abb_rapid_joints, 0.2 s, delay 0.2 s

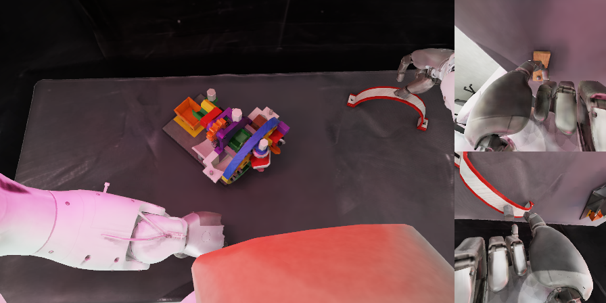R joints 62 -46 37 61 -114 33 -10, 604 -363 127, 4 10 -99, -92 39 0, 30, tips -48 -75 199, -45 -114 199, -25 -78 97, -5 -81 91, 14 -87 81. L joints 111 -36 -70 118 -133 -19 -9, 250 119 34, 11 2 -99, 26 -96 1, 8, tips -41 85 191, -42 102 192, -27 76 99, -5 79 94, 13 84 84. Camera 175 75 803, 37 -1 -93, -3 -100 0
T_ROB_R: MoveAbsJ [62.3,-46.1,37.3,60.7,-114.0,33.1,-9.7], vmax, fine, tool0;
T_ROB_R: g_MoveTo 30.2;
T_ROB_R: Set_thumb [-47.6,-74.7,198.7];
T_ROB_R: Set_index [-45.5,-113.7,198.8];
T_ROB_R: Set_middle [-24.8,-77.6,96.5];
T_ROB_R: Set_ring [-4.7,-80.5,90.7];
T_ROB_R: Set_little [13.5,-87.0,81.4];
T_ROB_L: MoveAbsJ [111.2,-35.6,-69.7,118.3,-133.1,-19.4,-9.1], vmax, fine, tool0;
T_ROB_L: g_MoveTo 8.4;
T_ROB_L: Set_thumb [-41.3,85.4,191.4];
T_ROB_L: Set_index [-42.1,102.2,191.8];
T_ROB_L: Set_middle [-26.5,76.2,98.7];
T_ROB_L: Set_ring [-5.4,78.8,93.9];
T_ROB_L: Set_little [13.2,84.3,83.6];

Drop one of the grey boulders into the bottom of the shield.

T_ROB_R: g_MoveTo 29.8;
T_ROB_R: Set_index [-45.5,-113.8,198.8];
T_ROB_R: Set_middle [-24.9,-77.7,96.4];
T_ROB_L: MoveAbsJ [125.7,-44.0,-71.3,123.3,-120.2,-19.8,-6.0], vmax, fine, tool0;
T_ROB_L: g_MoveTo 0.0;
T_ROB_L: Set_thumb [-41.4,85.3,191.5];
T_ROB_L: Set_middle [-26.5,76.1,98.8];
